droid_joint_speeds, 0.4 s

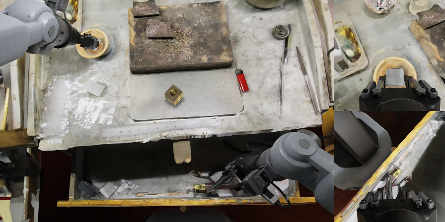R joints -53 36 -16 117 -29 -2 -70, 242 -119 -92, -6 38 -92, 76 62 21, 41. L joints 128 58 -53 -79 -127 23 1, 635 261 40, 38 -15 -91, -38 -93 0, 39. Camera 142 -3 851, 32 5 -95, -2 -100 -6

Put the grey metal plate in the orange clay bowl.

[0.00, 0.00, 0.00, 0.00, 0.00, 0.00, 0.00, 0.53, 0.05, 0.06, 0.05, 0.04, -0.04, -0.07, 0.03, 1.00]
